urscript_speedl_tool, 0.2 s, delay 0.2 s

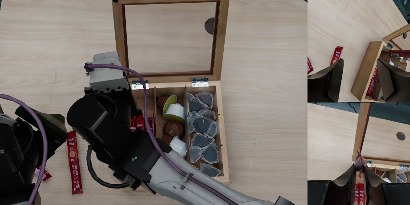R -67 851 331, -4 35 93, 98 -15 10, 12. L -208 877 247, -3 58 82, 73 -54 42, 60. Camera 1058, 0 95 32, 100 0 0

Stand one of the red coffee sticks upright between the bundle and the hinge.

speedl(in_tool([-0.026, -0.005, 0.013, 0.00, -0.01, -0.01]), a=5) # right
rq_move(229) # right
speedl(in_tool([0.000, 0.000, 0.000, 0.00, 0.00, 0.00]), a=5) # left
rq_move(79) # left
